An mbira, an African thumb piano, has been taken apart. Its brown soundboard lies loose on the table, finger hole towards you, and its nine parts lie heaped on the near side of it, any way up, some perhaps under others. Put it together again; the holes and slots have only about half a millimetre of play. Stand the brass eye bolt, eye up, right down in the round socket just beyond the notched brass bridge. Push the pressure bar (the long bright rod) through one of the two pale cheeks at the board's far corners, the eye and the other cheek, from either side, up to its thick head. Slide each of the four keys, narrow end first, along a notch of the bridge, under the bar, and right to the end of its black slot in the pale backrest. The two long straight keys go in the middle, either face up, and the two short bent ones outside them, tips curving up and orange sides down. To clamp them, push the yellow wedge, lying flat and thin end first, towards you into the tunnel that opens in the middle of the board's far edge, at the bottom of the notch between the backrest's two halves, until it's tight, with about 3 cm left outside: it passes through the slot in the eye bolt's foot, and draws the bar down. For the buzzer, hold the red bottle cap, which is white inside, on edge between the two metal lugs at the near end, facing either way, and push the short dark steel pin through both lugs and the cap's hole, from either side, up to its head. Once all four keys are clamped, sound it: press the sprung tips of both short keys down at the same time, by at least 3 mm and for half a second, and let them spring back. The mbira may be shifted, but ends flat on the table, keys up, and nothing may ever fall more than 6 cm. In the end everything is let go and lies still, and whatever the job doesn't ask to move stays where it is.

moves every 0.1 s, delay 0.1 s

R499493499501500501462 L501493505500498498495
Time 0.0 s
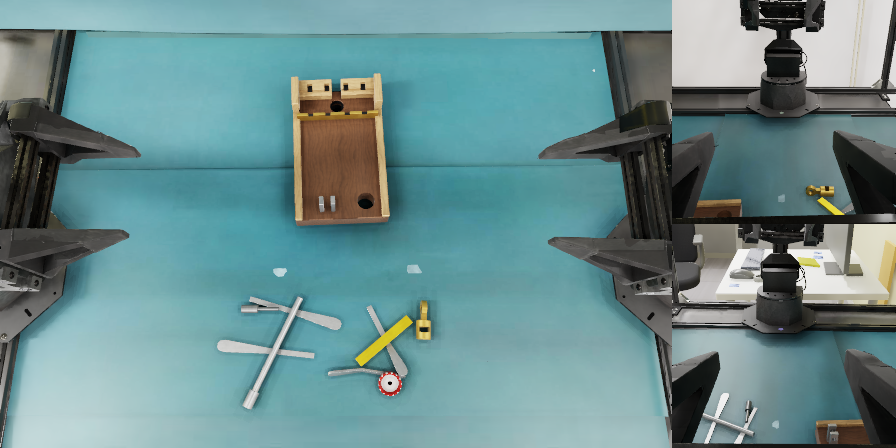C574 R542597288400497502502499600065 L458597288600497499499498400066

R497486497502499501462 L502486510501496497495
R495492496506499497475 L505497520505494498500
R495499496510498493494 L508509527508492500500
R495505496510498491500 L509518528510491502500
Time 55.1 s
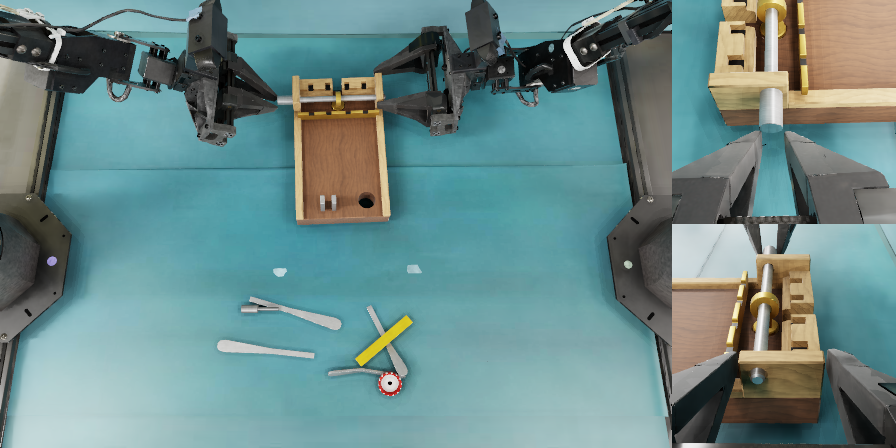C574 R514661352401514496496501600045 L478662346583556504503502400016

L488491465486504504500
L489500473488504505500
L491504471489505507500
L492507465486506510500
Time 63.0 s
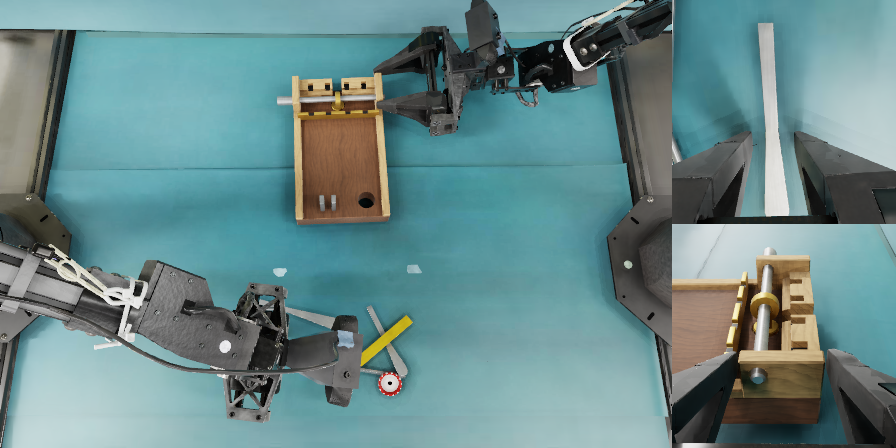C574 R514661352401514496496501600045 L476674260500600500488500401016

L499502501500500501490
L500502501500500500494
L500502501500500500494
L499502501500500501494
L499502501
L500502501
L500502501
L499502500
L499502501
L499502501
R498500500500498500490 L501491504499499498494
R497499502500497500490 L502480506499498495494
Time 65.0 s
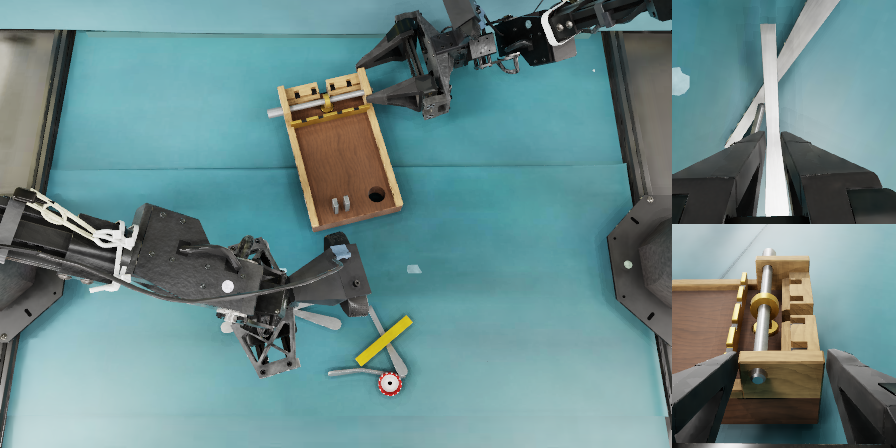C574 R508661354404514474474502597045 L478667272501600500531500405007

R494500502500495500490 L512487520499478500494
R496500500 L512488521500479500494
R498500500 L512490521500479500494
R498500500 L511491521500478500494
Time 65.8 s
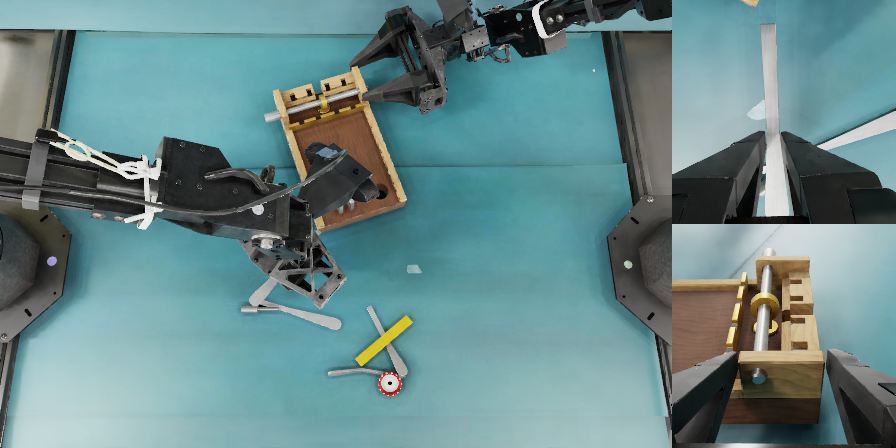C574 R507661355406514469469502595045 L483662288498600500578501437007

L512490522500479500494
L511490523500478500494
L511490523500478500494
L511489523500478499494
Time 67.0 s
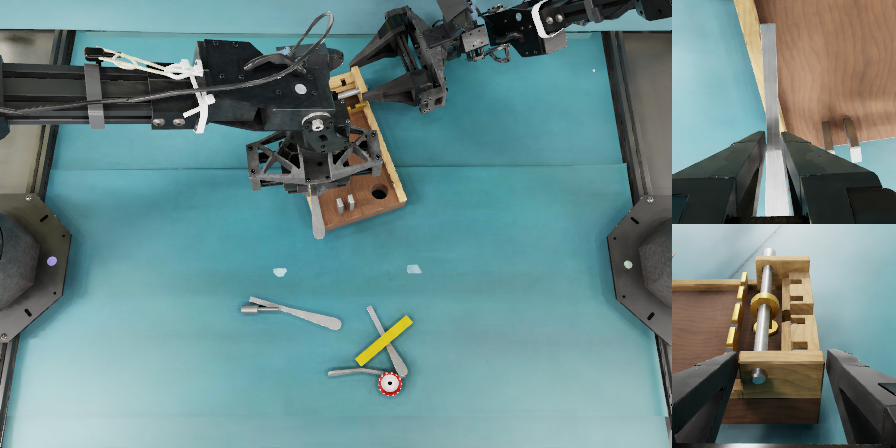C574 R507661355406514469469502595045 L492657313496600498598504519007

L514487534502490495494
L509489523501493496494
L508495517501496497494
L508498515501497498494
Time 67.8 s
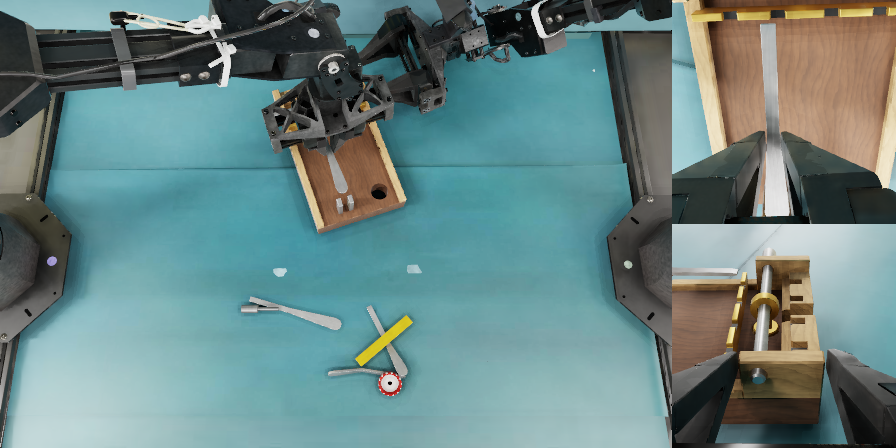C574 R507661355406514469469502595045 L496658327500600498595501532007

L504496505
L504498503
L503501502
L502502502
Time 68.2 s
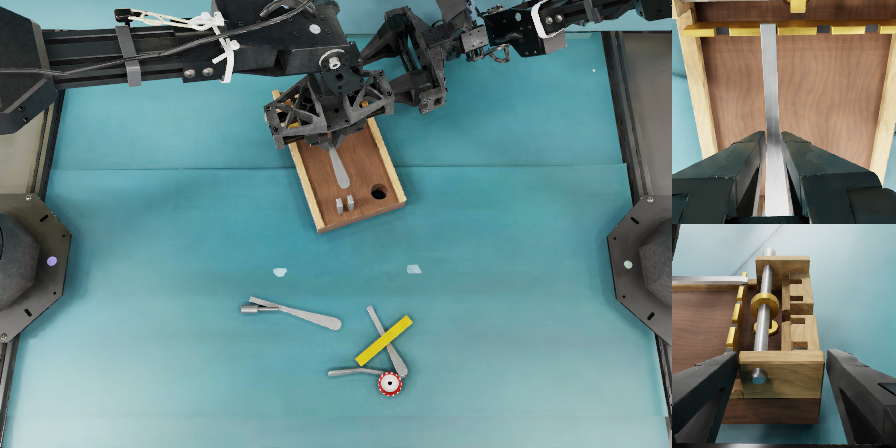C574 R507661355406514469469502595045 L497659328501600499595500533007

L501502501
hold
L500498501
L500497500
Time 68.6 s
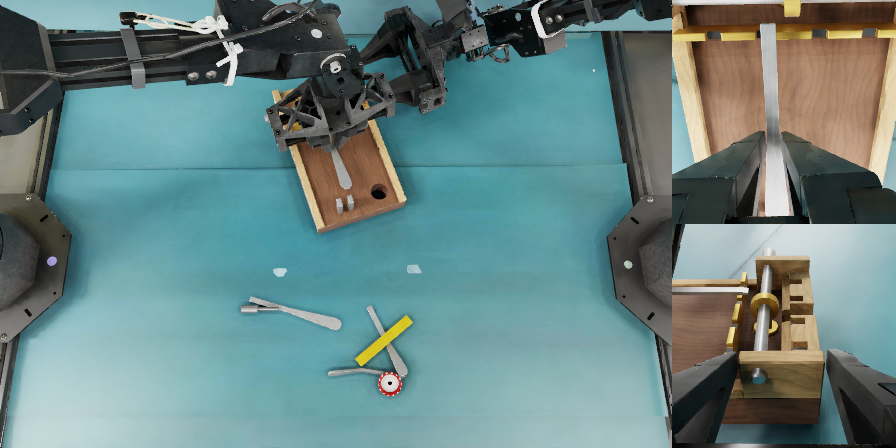C574 R507661355406514469469502595045 L497661328501600499595499533007

L500496501
L500496500
L500496501
L500496501
L500496500
L500496500
L501497500
L501497500
L501497500
L500497500
L500497500
L501498500
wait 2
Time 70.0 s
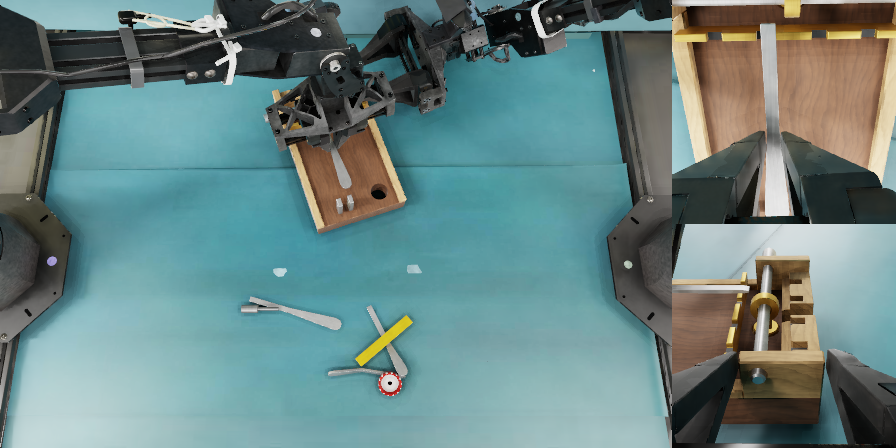C574 R507661355406514469469502595045 L497660328501600499595499533007

hold
L499502500499501500494
L497505499
L497505500
L498505500
L499503500
L499503500
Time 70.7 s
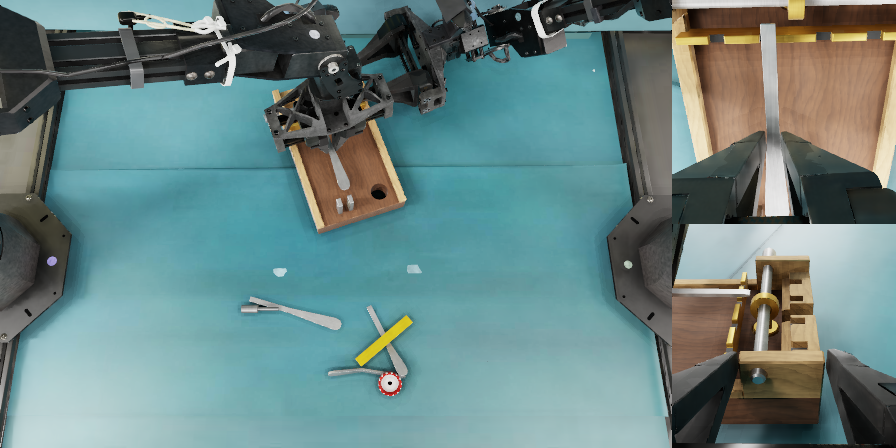C574 R507661355406514469469502595045 L497661328501600499595499532007

L498503500
L499503500
L499502500
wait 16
L500504499
L500506500
L499507500
L499505500
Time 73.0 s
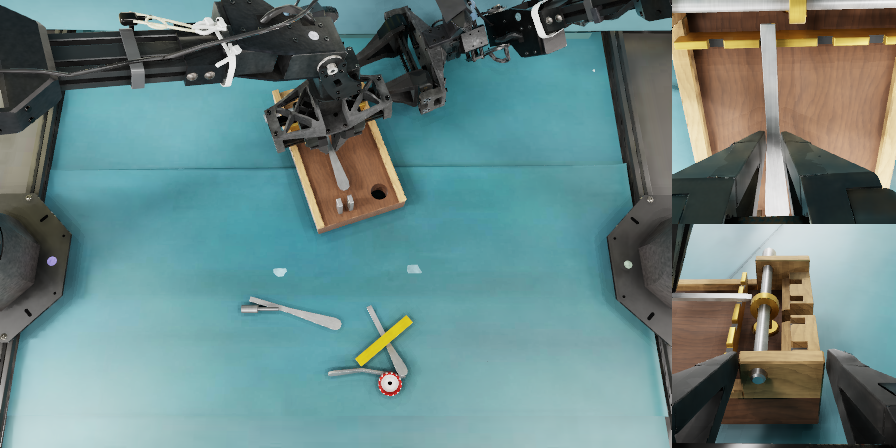C574 R507661355406514469469502595045 L497663328501600499595499532007

L499503500
L499502500
hold
hold
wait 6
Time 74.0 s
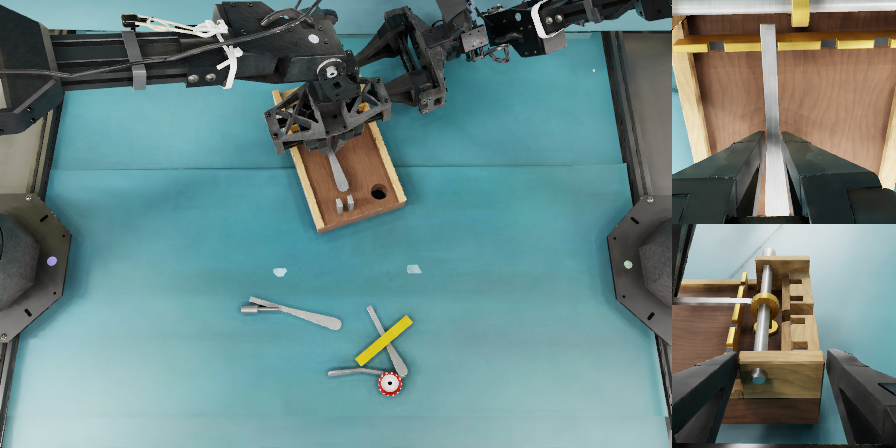C574 R507661355406514469469502595045 L496664328501600498595499532007

R499500500 L499501503
L499500506
R498500498500499500490 L498499508
R498501498 L498500510
R498500498 L498499511
R498500498 L498500510
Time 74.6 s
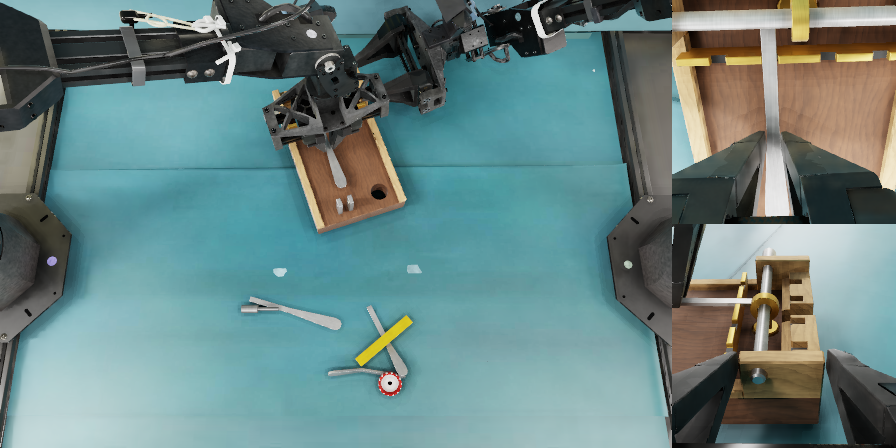C574 R507661355406514469469502595045 L496664330501600498595499531007

R498500498 L498500509
R498500498 L498500510
R498500498 L498500511
R498500497 L498500509
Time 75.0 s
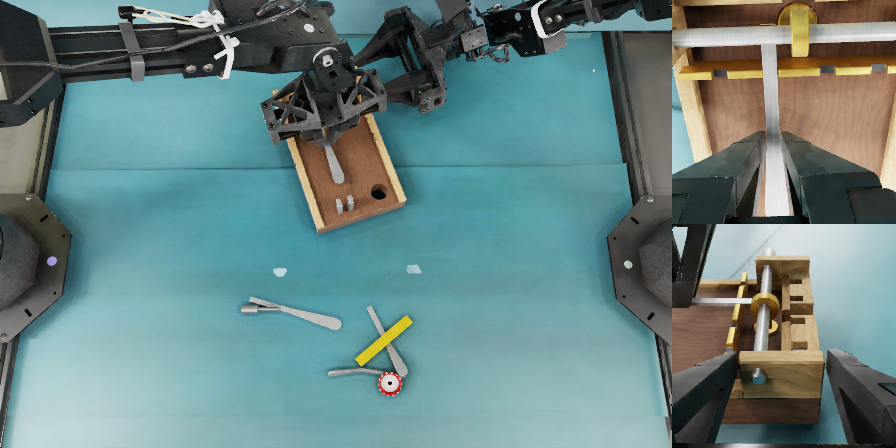C574 R507661355406514469469502595045 L495664332501600498595499531007

R499500498 L499499510
R499501498 L499499511501499499494
L499500509
L498500510
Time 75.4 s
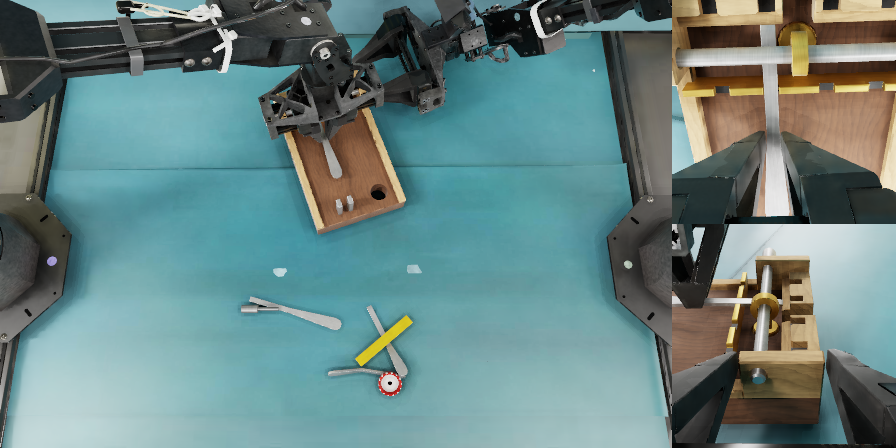C574 R506661355406514468468502595045 L494664334501600498595500532007

L499500511
L499500509
L498500511502501499494
L497500514
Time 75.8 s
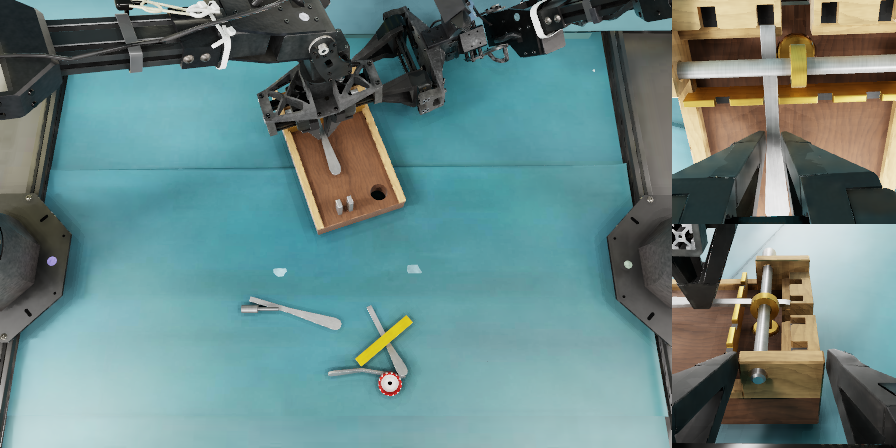C574 R506661355406514468468502595045 L494664335501600498595499531007

L497500514
L497500515
L496500517
R499501498 L495500519502496499494
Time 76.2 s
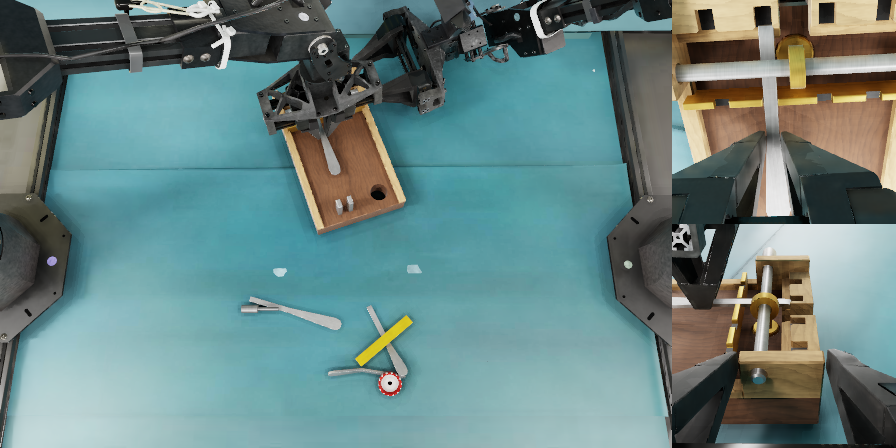C574 R506661355406514468468502595045 L494664335501600498596499530007

R499501497 L494500522502494499494
R498500495500499500490 L492500524502493500494
R497501494 L491500526502494500494
R496500493500498500490 L491500525502494500494
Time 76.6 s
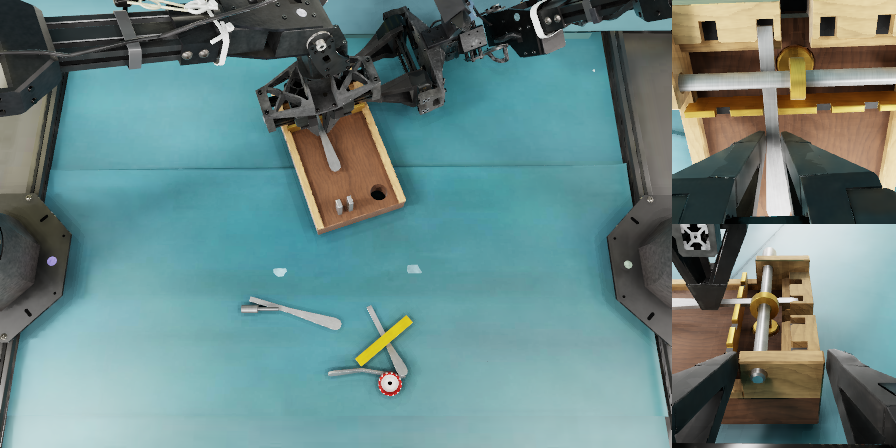C574 R506661355406514468468502595045 L494664337502600498595499532007

R496501492 L492499523502495500494
R496500493 L492499522502496500494
R496500493 L492500522502497500494
R497500494 L494500519502497500494
R498500496 L495499516
R499500497 L497499513502498500494
R500500499500500500490 L498499511502499500494
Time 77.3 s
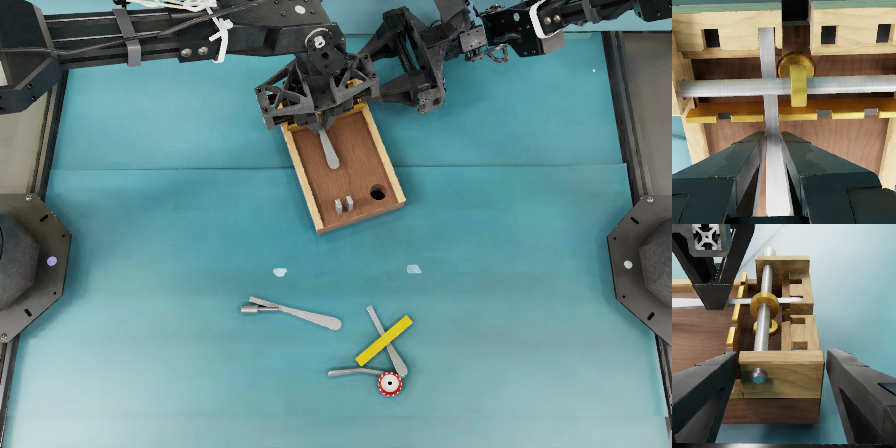C574 R506661355406514468468502595045 L493664337502600498595499532007

R501500500 L499499508
R501501500 L499499508502500499494
L499499508
L499499508
L499499508
L499499508
L499499508
L499499508
L499499508
L499499508
L499499504501500500494
L500500500
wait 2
R501499501500500500521 L500499501500500500514
R501498502500501500521 L500499501500500500512
R505490504500501500518 L500495499500500500509
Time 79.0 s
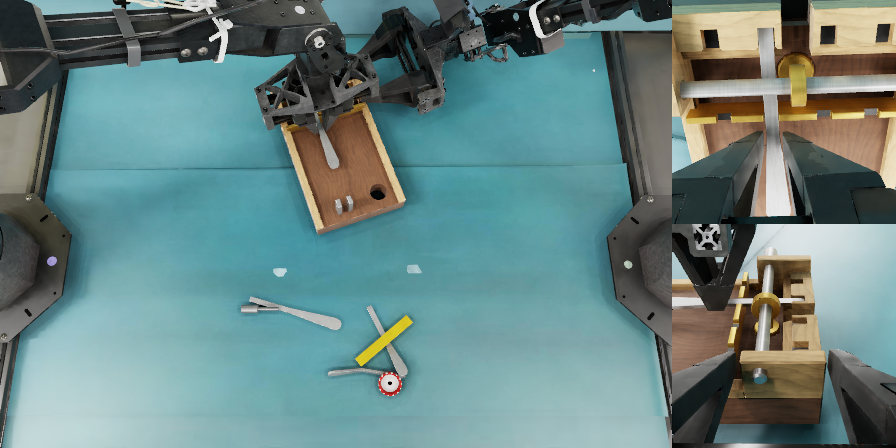C574 R506661354407514467467502594054 L493664337502600499595499532013

R511482510 L501490497
R519472513502505501500 L501482490501502498500
R522466512503506502500 L501475483502505496500
R522471505499511497500 L500475477503511492500
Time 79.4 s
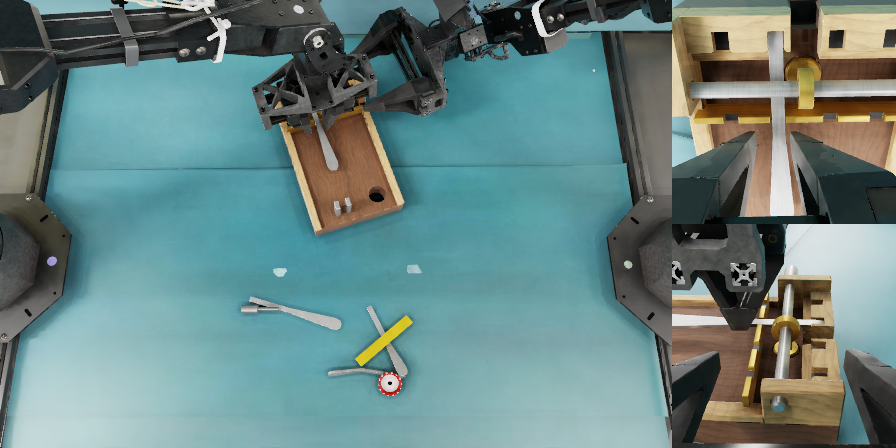C574 R506656350408514464464502593065 L492663336501600498595500532018

R520479497493515492500 L500481473503517488500
R515488492490518488500 L497487472503520487500
R511494486489519487500 L496490472504520487500
R509499482489518486480 L494492471505520487507
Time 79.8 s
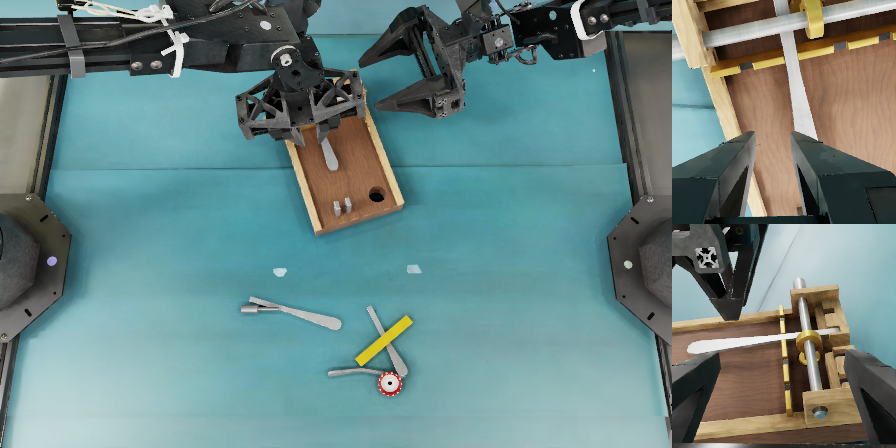C574 R510650346405521475477513596065 L490659329512599501599488512018

R509501480488518486480 L494493469505520487507
R509503478488518486489 L494493470506520487500
R510504476488519486500 L494494471506520487500
R510506474488518485500 L494495471507519488500
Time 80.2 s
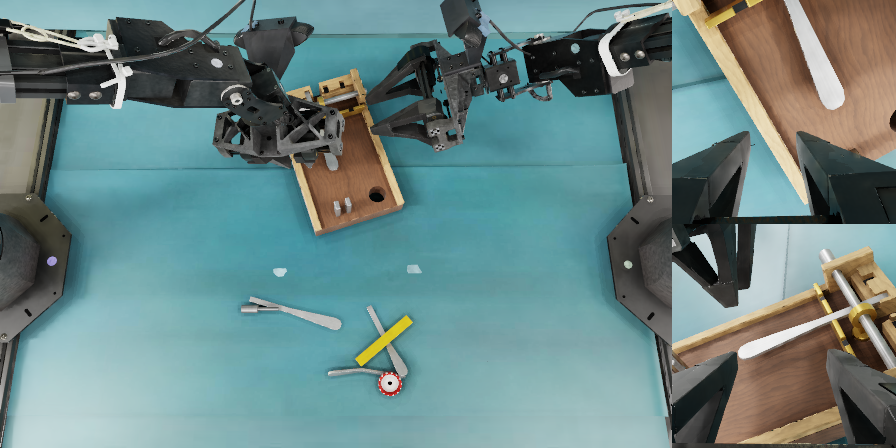C574 R510650334407534487498530595045 L486658320526597503596475487025

R510506472488518485500 L495495471507518488500
R509505485492513490500 L498496479505513491500
R509506485493512491500 L497496480505512492500
R510507483491514489500 L496496479506514491500
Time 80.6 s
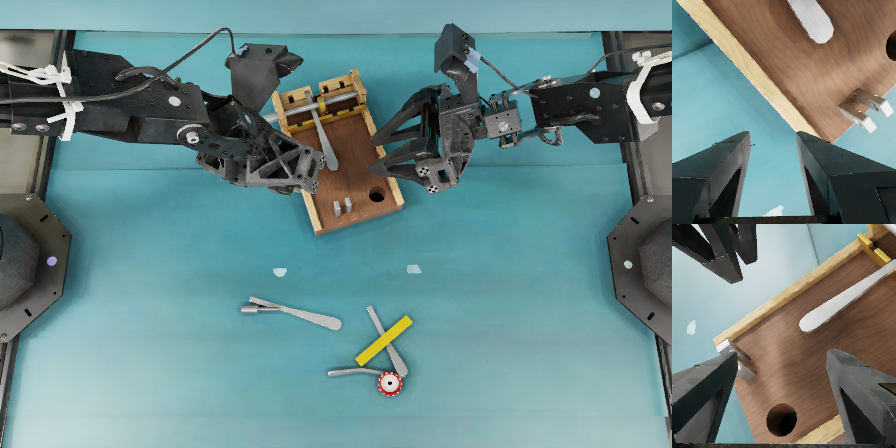C574 R511651321412547494516541590045 L484658313537593504588466467025

R509506485492512490500 L497496480505512492500
R508506480492512490500 L497496479505513492500
R509508480491514489500 L496498478507514492500
R508507482493512490500 L497498481506512492500
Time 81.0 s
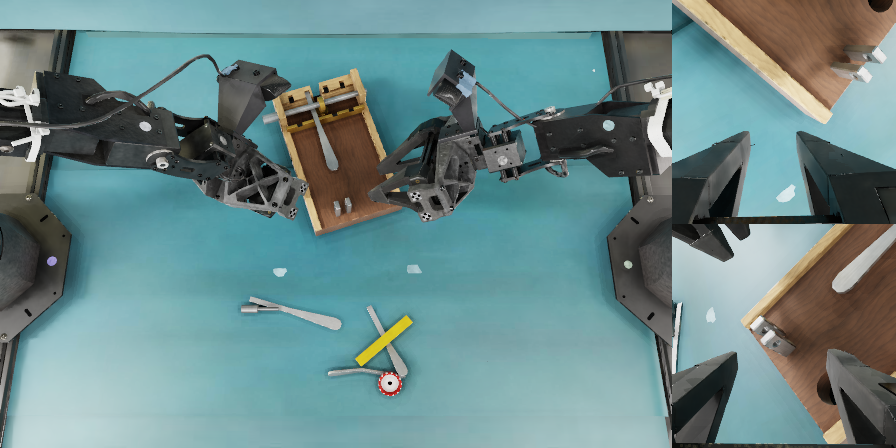C574 R512652311417556498531549582045 L481658307546589504579462452025

R508508479492512490500 L497498479507513492500
R509508479491514489500 L496497479507514491500
R508508482492512490500 L497498481506512493500
R507507481493512489500 L496498480507512492500
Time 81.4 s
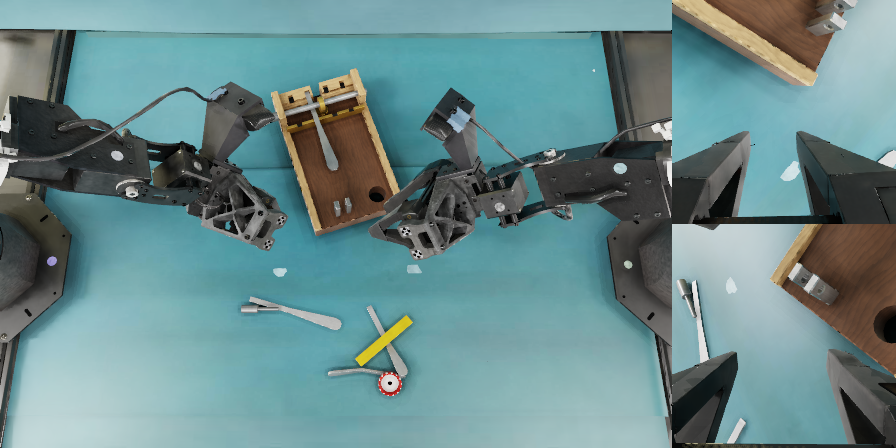C574 R513654298424565500546553571045 L479657301554584504567460437025

R505505480492514489500 L495498478509514492500
R502503486494510491500 L497498481507512493500
R501501483493511490500 L496499480508513493500
R501502481490515488500 L494499478509515491500
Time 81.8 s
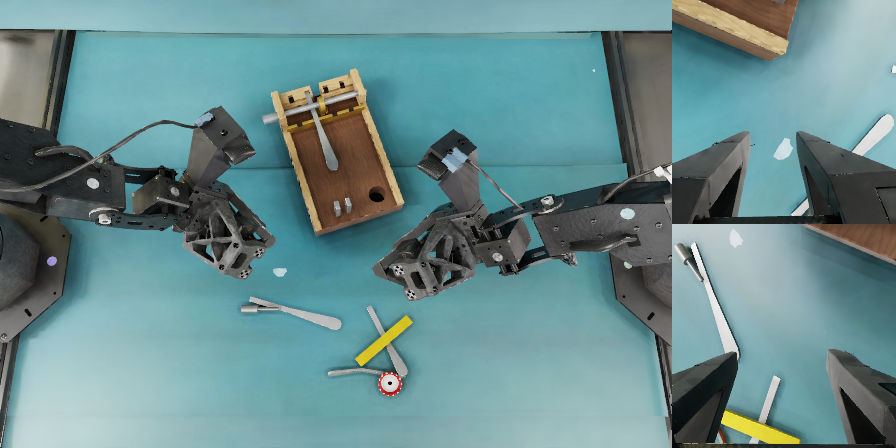C574 R514656287432574503560553560045 L477657295562579503553461424025

R502503486491513490500 L496499481507512493500
R502505482492513489500 L496499480508513493500
R501506482492516487500 L494500479511514492500
R501506476492517485500 L493499474513517490500
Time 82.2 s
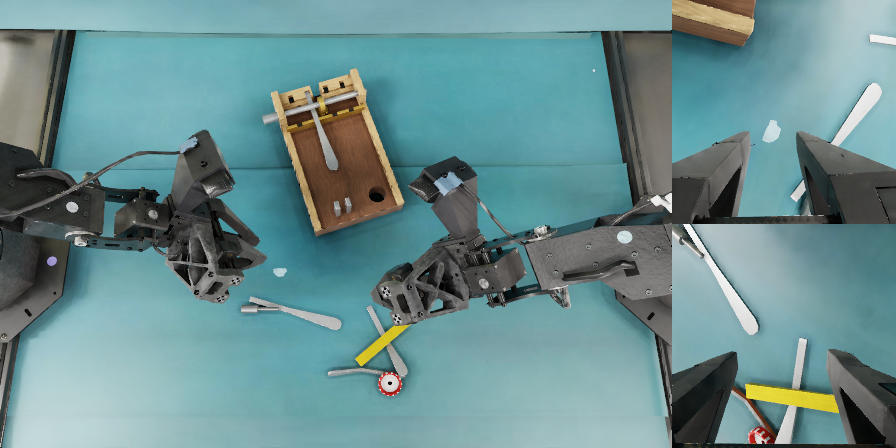C574 R515656278441581502573552545045 L475657290568573501538466414025

R501506474492517485500 L492500473512516490500
R501506476492518485500 L492500475512515491500
R501506478492518484500 L492501476513515491500
R501505480493518484500 L493503478514515491500
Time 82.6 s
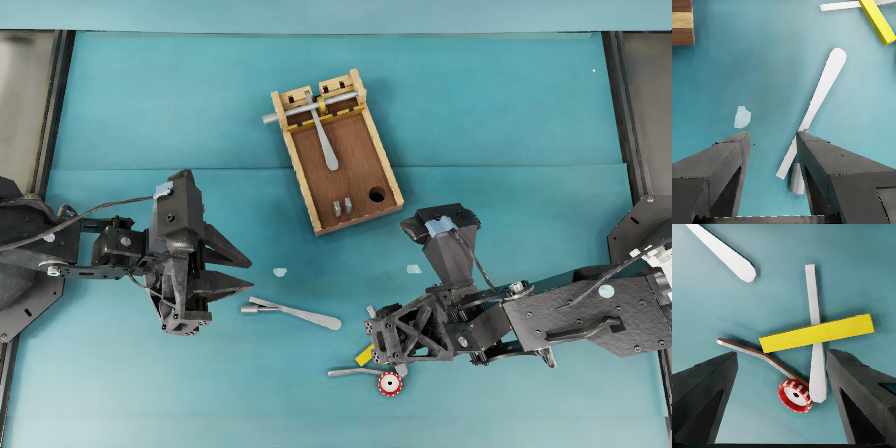C574 R516658265457590502588542523045 L472657281576565498516478404025

R500505482493518484500 L493506479515515492500
R499506485494518484500 L495512485515513494500
R499506488494519483500 L497515489514511496500
R500508493495519483500 L498519494508506498500
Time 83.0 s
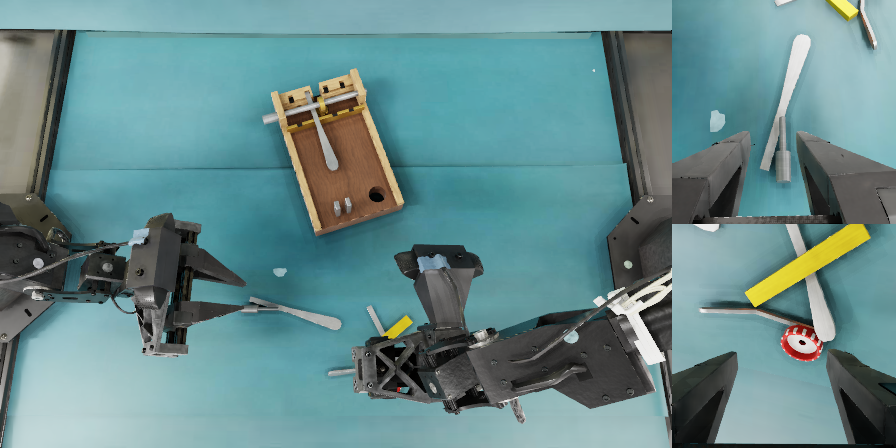C574 R516659254474597501597526501045 L470658276581558495498495400025

R500508498496518484500 L498520496503503500500
R499506503498513488500 L498516497
R498506506498511490500 L499509497
R498507508499512490500 L499505498
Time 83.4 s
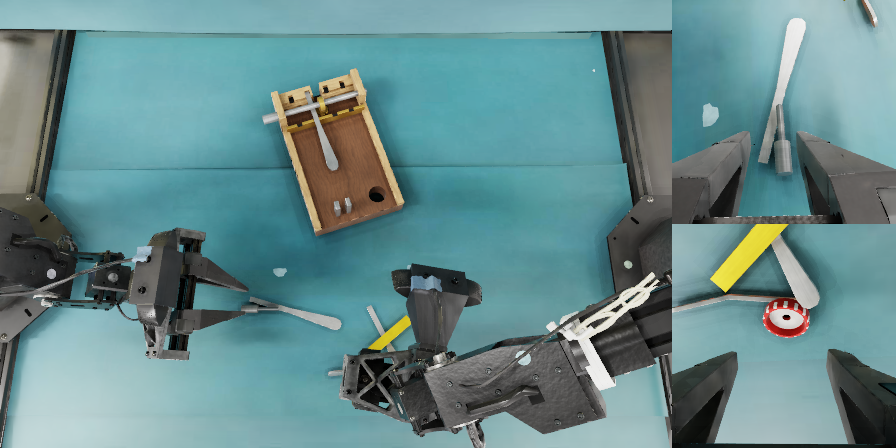C574 R517662249491600499598509483045 L470663275582557495494500400025

R498506511499510492500 L499504498
R497506513500506495500 L499504498
R496506514500504497500 L499504498
R496507515501504498500 L499503498
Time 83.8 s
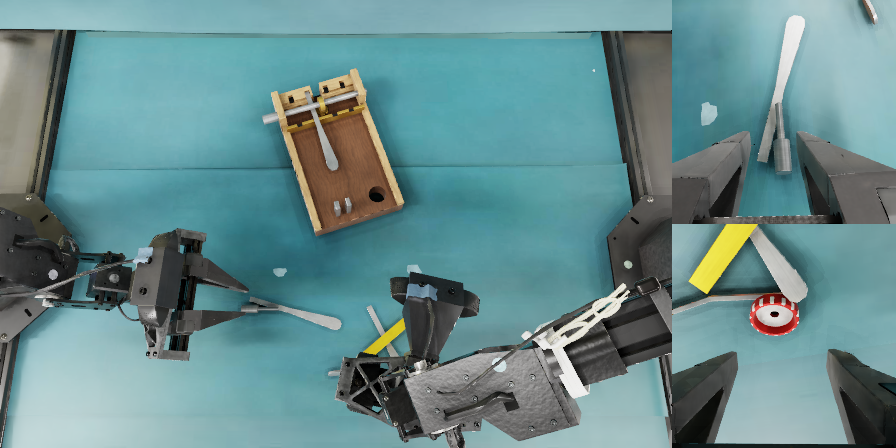C574 R518664247497600498597503478045 L470664275582557495493500400025

R496507515501504499500
R496506515501503499500
R497505516501503499500
R499503517501503498500
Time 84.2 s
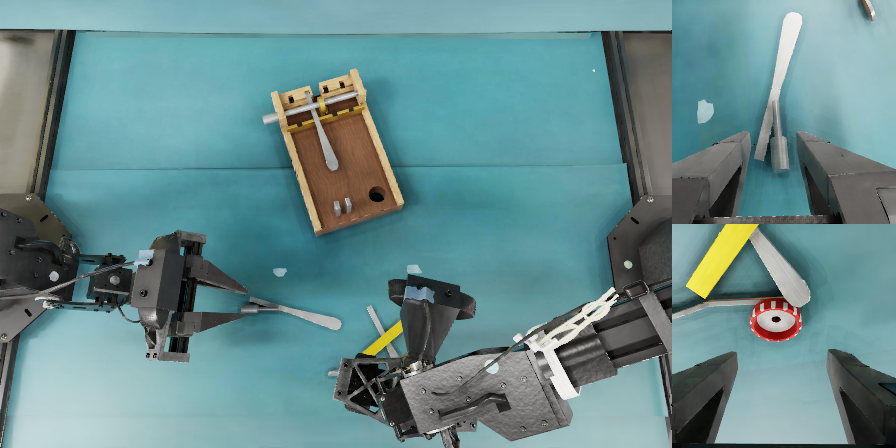C574 R517667247496600498597503477045 L470664274581558494493500400025

R499502517501503498500
R499502517501503498500
R500502516501503498500
R500502516501503498500
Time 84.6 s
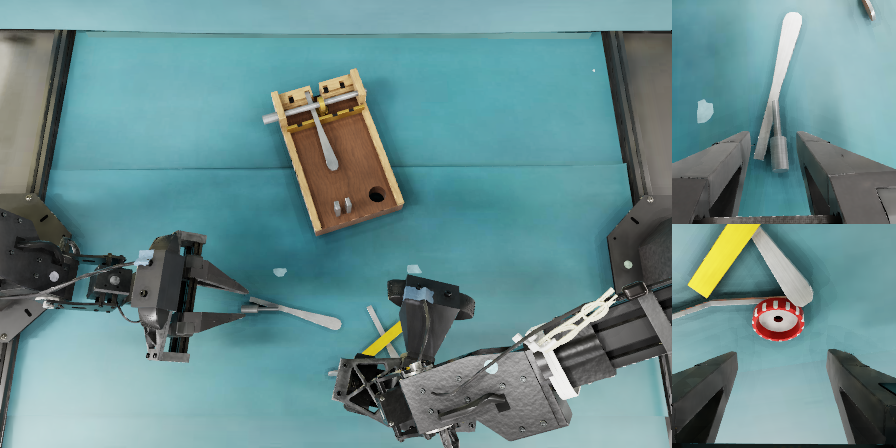C574 R517667247496600498597503477045 L470664274581558494493500400025

R500502514501503498500
R501502510
R501502505
hold
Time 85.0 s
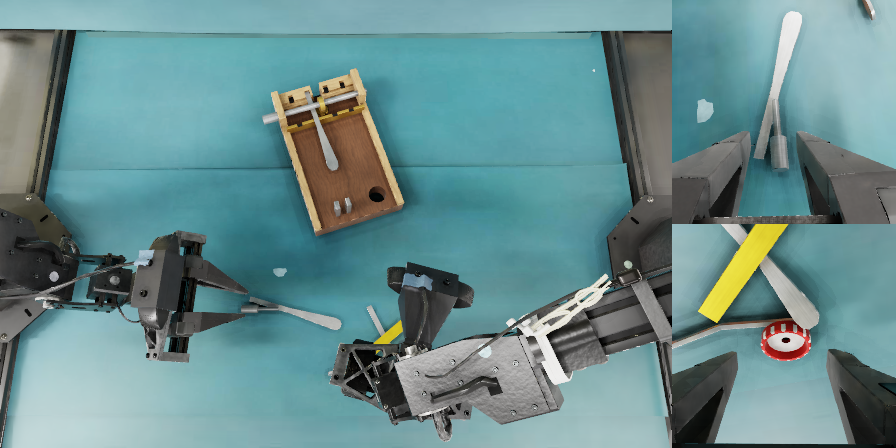C574 R516667251497600498597502474045 L470664274581558494493500400025

hold
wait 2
R498502495500497500495
R496504489501494500495
R496507488502492500500
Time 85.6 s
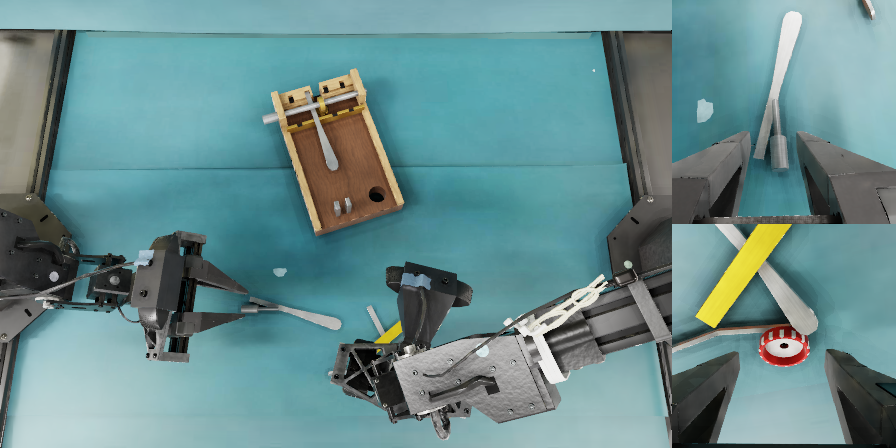C574 R517668251499600499597501476042 L470664274581558494493500400025

R495507488502492501500
R496507489501494501500
R495506491500497501500
R495504493500498500500
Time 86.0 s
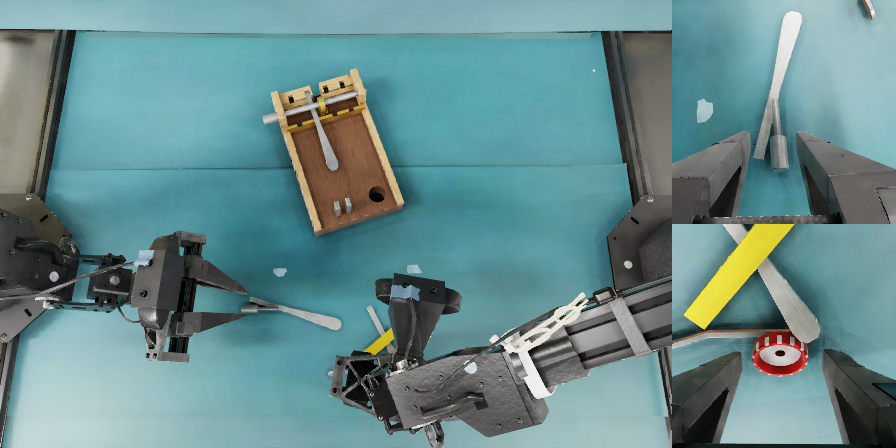C574 R517672249500600501598500482041 L470664274581558494493500400025

R496502494
R496501494
R498502496
R501504499500500500500
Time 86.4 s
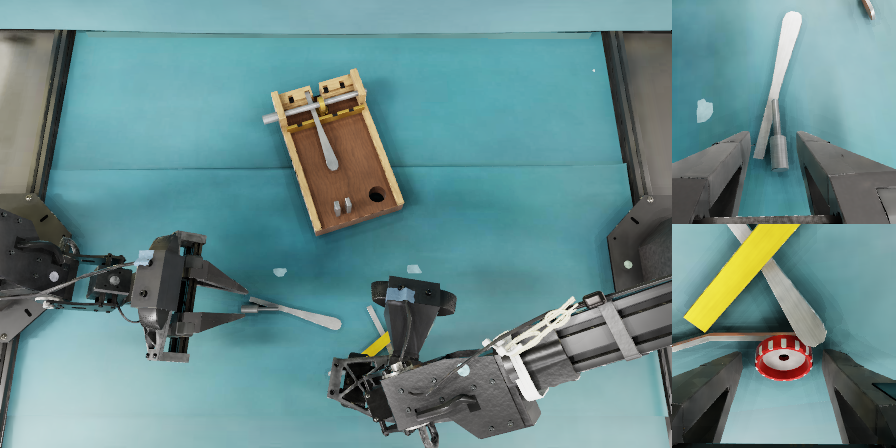C574 R516673249501600502599499483040 L470664274581558494493500400025

R501504500
R502504500
R502504500
R502504500
R502504500
R502504500
R502504499
R502504499
R502504499
R502504500
R502504500
R502504499
R502504499500500499461
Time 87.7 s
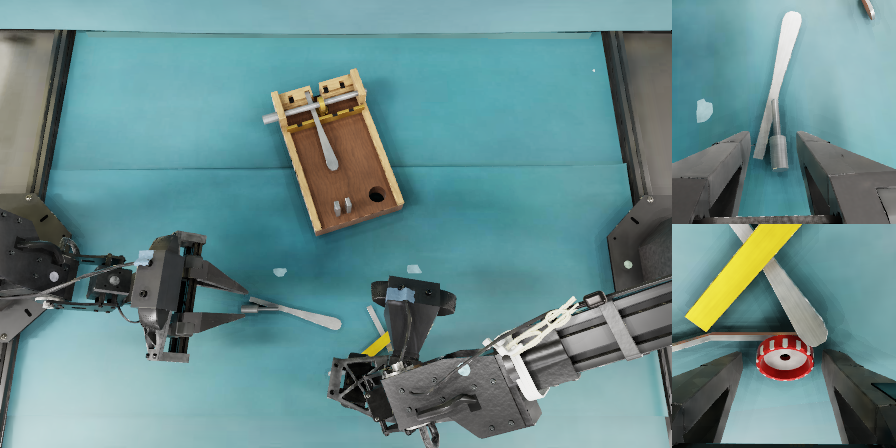C574 R516673249500600502599500483040 L470664274581558494493500400025

R502503499500500499461
R502503499501500499473
R502503499501500499474
R502503500500500499474
R501503500
R501503500
R502503499
R502503499
R502503499
R502503499
R501503500
R501492503500501502490
R500480506499502504490
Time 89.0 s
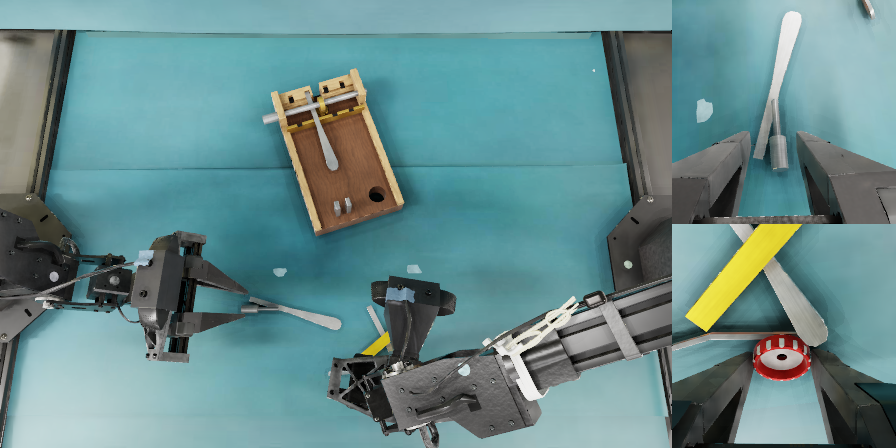C574 R516673249500600501599500483028 L470664274581558494493500400025

R497475510499495510490
R493474514500489515490
R492480517502485517490
R492484517503483516490
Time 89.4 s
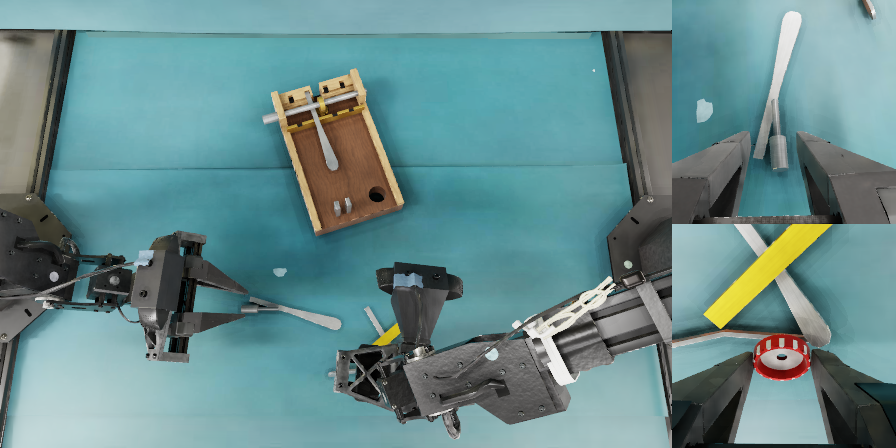C574 R516668253491600501599509492028 L470664274581558494493500400025

R492486519504482516490
R492487520505483516490
R491488521505483516490
R491487520505482516490
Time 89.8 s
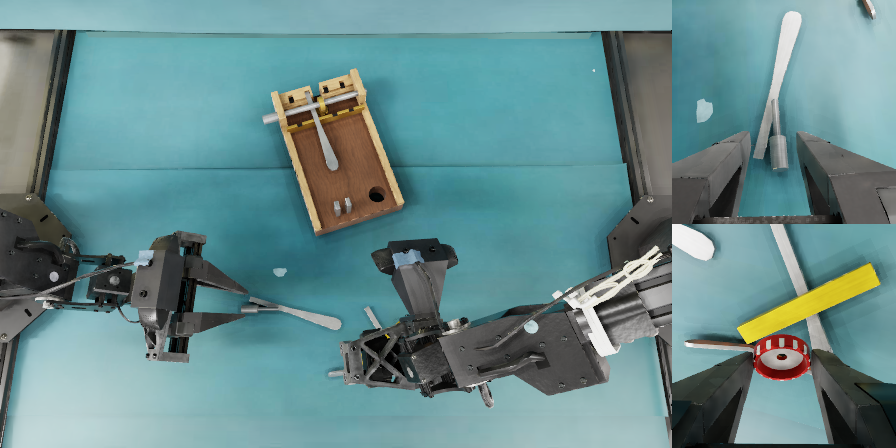C574 R514666259474596502595526515028 L470664274581558494493500400025

R492488520506482516490
R491488521507482516490
R491488520507482516490
R491487521508483516490
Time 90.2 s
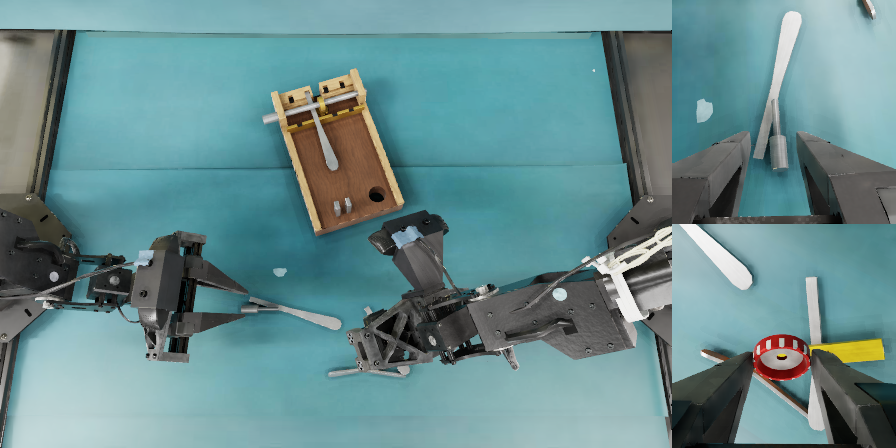C574 R512664267457590501584539539028 L470664274581558494493500400025

R491487521508483515490
R492488522509483515490
R492488522509483515490
R491487523509484515490
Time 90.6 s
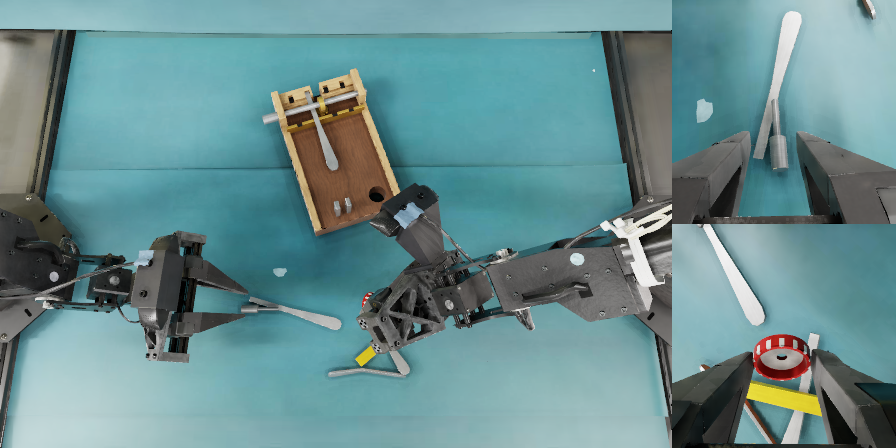C574 R510662275443582499566546560028 L470664274581558494493500400025

R491487523509484516490
R491487523509485516490
R491487523510485515490
R492487522511483514490
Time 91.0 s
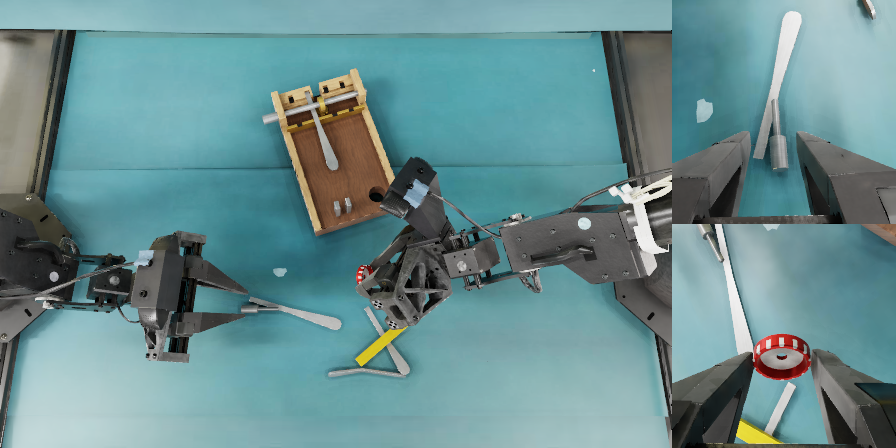C574 R508659283431572497545546576028 L470664274581558494493500400025

R493488522513482515490
R493487522513483515490
R493489522512486515490
R493491522512486515490
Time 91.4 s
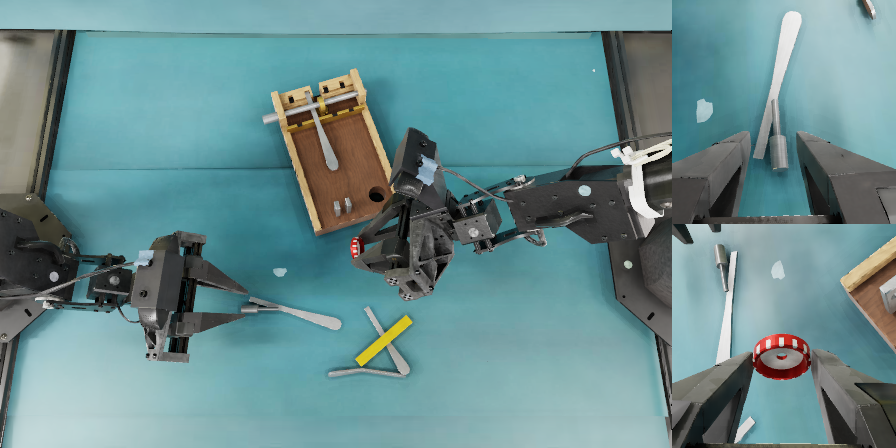C574 R505655291420560492520539590028 L470664274581558494493500400025

R493492523512487515490
R493492523511487515490
R493492521511487515490
R494492519510488514490
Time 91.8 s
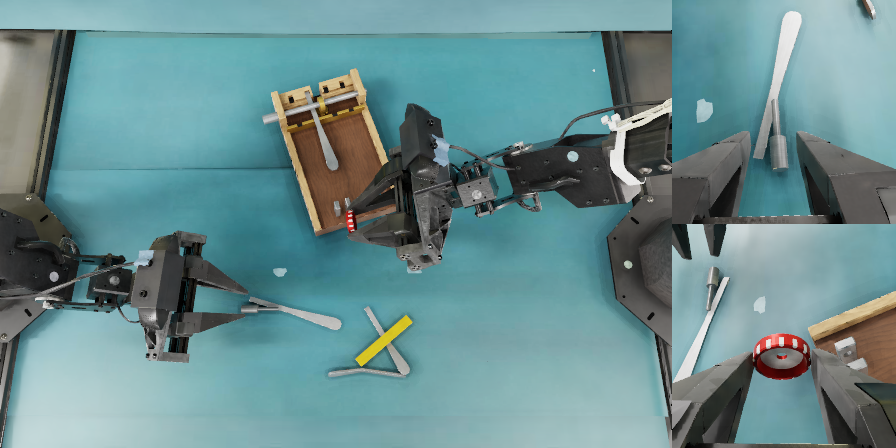C574 R503654300413548486498525597028 L470664274581558494493500400025

R493491513507491512490
R492491511507492512490
R492492510507491512490
R493492510507492511490
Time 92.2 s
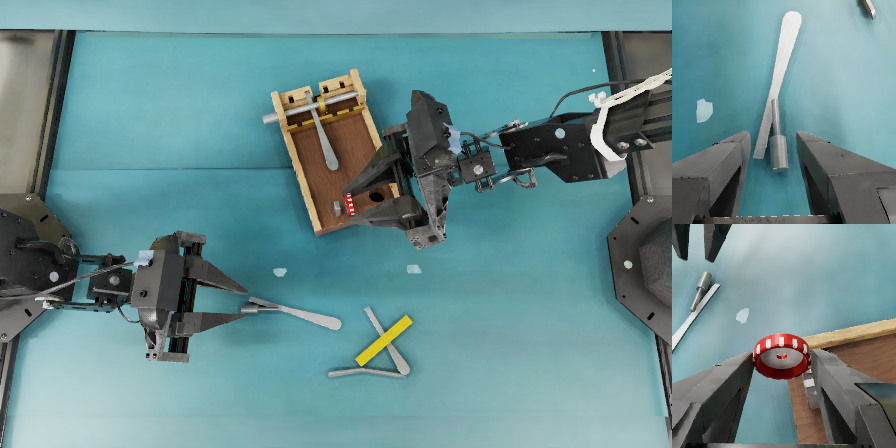C574 R502653304410538479483514598028 L470664274581558494493500400025

R494494510507492512490
R494496508507490512490
R494499504503493509490
R495500503501497505490
